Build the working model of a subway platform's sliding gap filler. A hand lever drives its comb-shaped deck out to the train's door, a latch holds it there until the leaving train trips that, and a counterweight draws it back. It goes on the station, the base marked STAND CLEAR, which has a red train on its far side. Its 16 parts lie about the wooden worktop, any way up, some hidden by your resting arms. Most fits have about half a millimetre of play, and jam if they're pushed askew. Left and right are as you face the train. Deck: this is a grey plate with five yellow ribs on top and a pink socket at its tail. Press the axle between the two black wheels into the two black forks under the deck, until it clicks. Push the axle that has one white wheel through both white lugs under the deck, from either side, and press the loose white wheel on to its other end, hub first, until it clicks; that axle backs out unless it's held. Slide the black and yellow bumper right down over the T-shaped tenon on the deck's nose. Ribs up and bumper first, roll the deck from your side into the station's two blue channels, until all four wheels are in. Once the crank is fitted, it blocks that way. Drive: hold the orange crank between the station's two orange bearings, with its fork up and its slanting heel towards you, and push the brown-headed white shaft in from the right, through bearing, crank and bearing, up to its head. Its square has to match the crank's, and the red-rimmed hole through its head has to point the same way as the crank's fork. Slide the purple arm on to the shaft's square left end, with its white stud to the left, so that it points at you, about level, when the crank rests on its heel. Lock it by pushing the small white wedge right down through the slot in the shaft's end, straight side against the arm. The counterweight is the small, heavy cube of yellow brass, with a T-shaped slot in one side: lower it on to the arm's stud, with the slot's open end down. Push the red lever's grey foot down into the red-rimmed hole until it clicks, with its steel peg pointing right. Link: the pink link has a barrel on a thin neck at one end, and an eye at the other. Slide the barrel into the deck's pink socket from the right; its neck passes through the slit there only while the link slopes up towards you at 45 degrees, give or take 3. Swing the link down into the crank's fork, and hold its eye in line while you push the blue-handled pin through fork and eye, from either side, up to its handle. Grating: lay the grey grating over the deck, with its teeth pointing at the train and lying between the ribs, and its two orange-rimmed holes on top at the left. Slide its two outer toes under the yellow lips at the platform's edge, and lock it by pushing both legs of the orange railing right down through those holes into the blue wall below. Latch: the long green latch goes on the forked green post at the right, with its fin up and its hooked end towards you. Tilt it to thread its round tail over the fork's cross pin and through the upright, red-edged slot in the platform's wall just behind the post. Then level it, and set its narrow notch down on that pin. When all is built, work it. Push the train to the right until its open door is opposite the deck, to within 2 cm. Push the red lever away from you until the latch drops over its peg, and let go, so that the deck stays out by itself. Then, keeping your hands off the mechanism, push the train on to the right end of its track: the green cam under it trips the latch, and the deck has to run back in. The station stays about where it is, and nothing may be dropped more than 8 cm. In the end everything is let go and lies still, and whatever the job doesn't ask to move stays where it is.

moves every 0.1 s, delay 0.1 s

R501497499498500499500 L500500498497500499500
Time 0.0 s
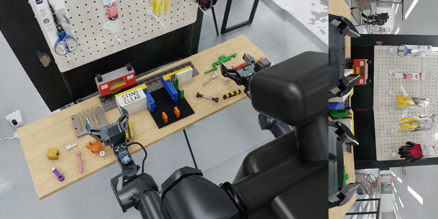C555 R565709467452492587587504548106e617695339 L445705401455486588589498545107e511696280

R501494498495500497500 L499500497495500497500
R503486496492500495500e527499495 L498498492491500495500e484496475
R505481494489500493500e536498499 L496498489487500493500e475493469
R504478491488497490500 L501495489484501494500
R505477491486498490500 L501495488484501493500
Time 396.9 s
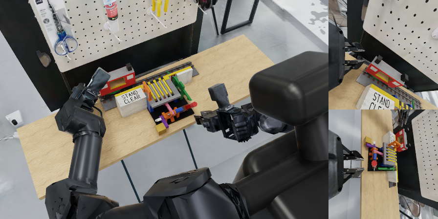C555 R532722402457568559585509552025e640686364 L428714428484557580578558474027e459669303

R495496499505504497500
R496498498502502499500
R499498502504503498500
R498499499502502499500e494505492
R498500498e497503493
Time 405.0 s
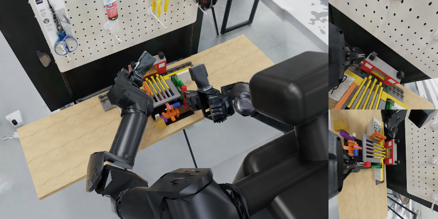C555 R520716423466564568590500545000e619690366 L464714446484558580578558474000e475675320

R498502507
R499502505
R499502505
R498502506
R498501505
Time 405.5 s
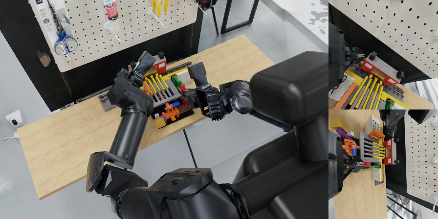C555 R520716425466564568590500545000e618688369 L464714446484558580578558474000e475675320

R497501505e500496509
R497501505e500495510
R500501505
R501501502
hold
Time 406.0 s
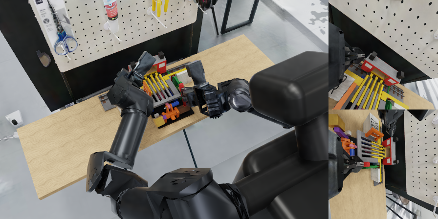C555 R518717427466564569590500544000e618687371 L464714446484558580578558474000e475675320

hold
hold
R502500498
R502499497
R504497493
R506496490
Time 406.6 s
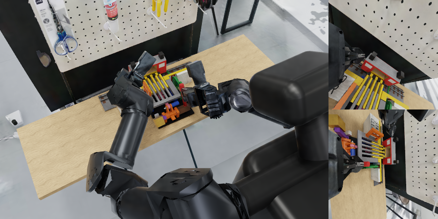C555 R519716426466564569590500544000e619687371 L464714446484558580578558474000e475675320

R509491484
R511487480
R513483476
R514482474
R517481477
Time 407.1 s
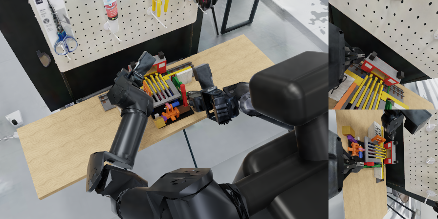C555 R524710417466564569590500544000e623688368 L464714446484558580578558474000e475675320

R520482481
R521486490
R518491496e511503489
R516493500e507504488
R511495499
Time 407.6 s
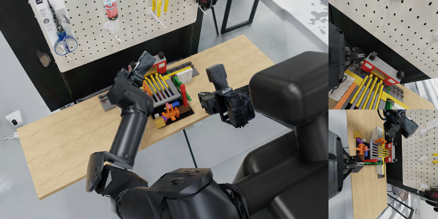C555 R533703411466564569589499545000e629689364 L464714446484558580578558474000e475675320

R508496499
R508497500
R508497501e501503491
R508497501e500504488
R507497500
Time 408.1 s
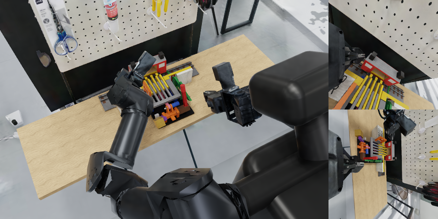C555 R537701411466564569589499545000e631690361 L464714446484558580578558474000e475675320

R506497500
R504498500
R502499500e496503492
Re496503492
hold
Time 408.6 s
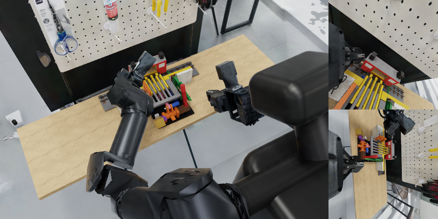C555 R539700411466564569589499545000e631691359 L464714446484558580578558474000e475675320

hold
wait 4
L502500501499498498500
L503500502498497495500
L508497506497495492500
L508494508497494491500
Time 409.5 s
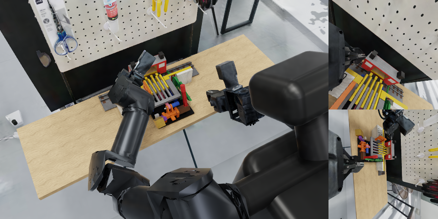C555 R539700410466564569590500545000e631691358 L465715446484561577581553475000e477675322

L518493513499497494500
L521495515500498497500
L527496516
L527496516e509492516
L528496516e507491516
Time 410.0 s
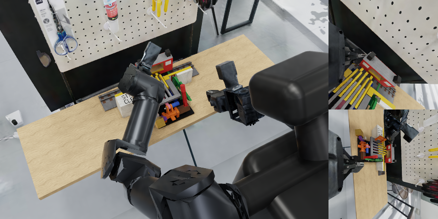C555 R539700410466564569590500545000e631691358 L474715451484564575587545479000e484674330

L526495515
L528496515
L525497514
L518497510
L515497508e501491509
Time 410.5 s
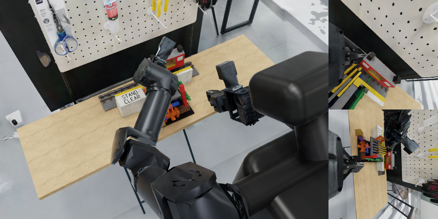C555 R539700410466564569590500545000e631691358 L485715457484564575586546479000e489671336

L515497508e499490509
L510495508
L509495507
L510496507
L508496505
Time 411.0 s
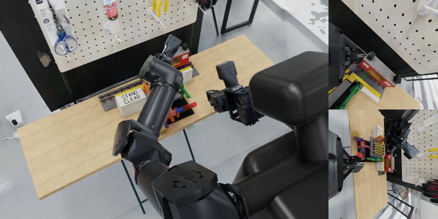C555 R539700410466564569590500545000e631691358 L490715460484565575587545479000e490668339

L508496505e497492505
L508496505e496491506
L505495506
L503496504
L503497503
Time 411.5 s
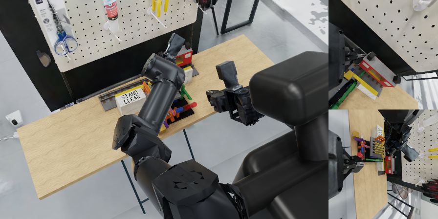C555 R539700410466564569590500545000e631691358 L493715461484565575587545479000e490666341

L502497502
L503497502
L502497502
L502497502
L502497502
L502497502
L502497502
L502497502
L502498501
L502499501
hold
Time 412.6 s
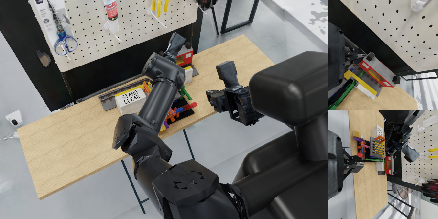C555 R539700410466564569590500545000e631691358 L493714462485564575586546479000e490666341

hold
hold
L502500501
L505500503
L507500504
L507499503
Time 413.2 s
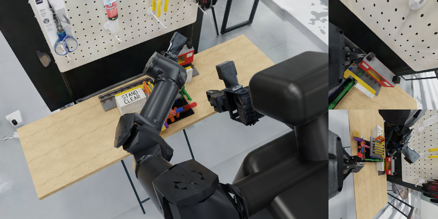C555 R539700410466564569590500545000e631691358 L495714462485564575586546479000e491665342

L505499503e497492505
L502500501e496493504
hold
hold
hold
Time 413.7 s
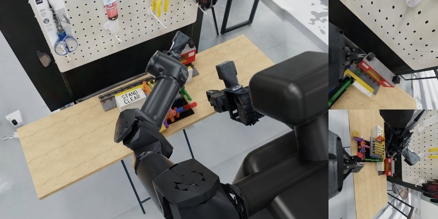C555 R539700410466564569590500545000e631691358 L496714463485564575586546479000e491664343

R500500500500500500524 L497499497500501500524
R500500500500500500524 L494498494500500500524
R500500500500500500518 L490492489499500500518
R500500500500500500505 L490487485499500500505
Re496503493 L490489490
Re495503492 L494490493e486494496
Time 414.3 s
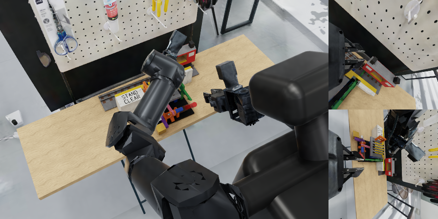C555 R539700410466564569589500545023e631691357 L493709459485564575586546478023e486664341

L495489492e485492497
L491484495
L495488496
L496491496
L496493498
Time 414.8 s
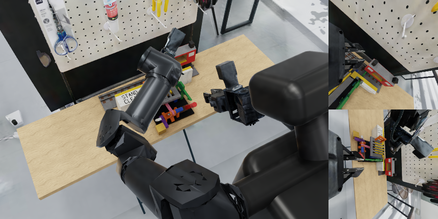C555 R539700410466564569590500545023e629692356 L492704456485564575586546478023e481662339

L496494498
Re496502494 L496494497
Re496502494 L496492497
L496492498e492493500
L496495499e493493500
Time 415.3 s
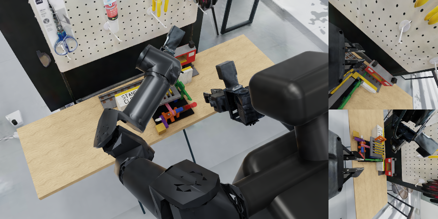C555 R539700410466564569590500545023e629692354 L492701455485564575586546478023e479661339

L495497500
hold
hold
hold
hold
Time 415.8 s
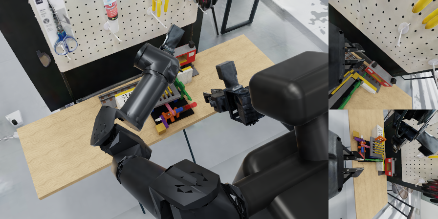C555 R539700410466564569590500545023e628692354 L491700455485564575586546478023e478660339

hold
hold
hold
hold
hold
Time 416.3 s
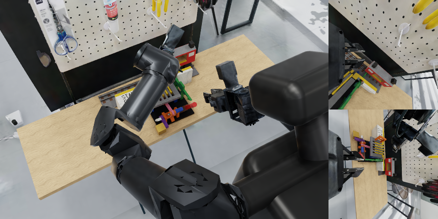C555 R539700410466564569590500545023e628692354 L491700455485564575586546478023e478660339

hold
hold
hold
hold
hold
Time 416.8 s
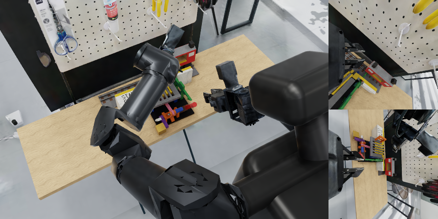C555 R539700410466564569590500545023e628692354 L490700455485564575586546478023e478660339

done
